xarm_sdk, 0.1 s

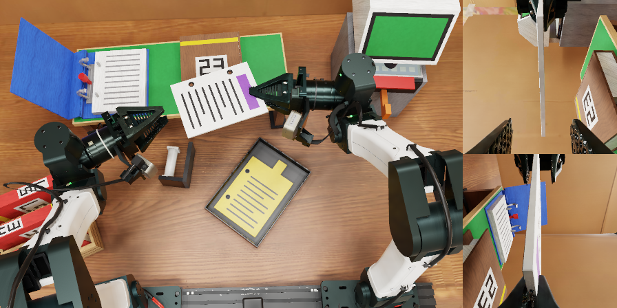R 380 -23 252, 8 100 -1, 4 0 100, 4. L 338 167 254, 48 -88 -1, -1 0 -100, 40. Camera 16 22 931, 34 1 -94, -3 -100 -2
right.set_servo_cartesian([380.5, -23.2, 251.8, 90.3, -2.2, 175.4])
right.set_gripper_position(34)
left.set_servo_cartesian([337.6, 166.7, 253.5, -90.4, -0.8, -151.4])
left.set_gripper_position(351)

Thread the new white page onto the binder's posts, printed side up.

right.set_servo_cartesian([379.8, -24.2, 257.7, 90.1, 0.1, 176.4])
right.set_gripper_position(0)
left.set_servo_cartesian([340.3, 162.9, 259.3, -90.1, 0.5, -151.4])
left.set_gripper_position(348)
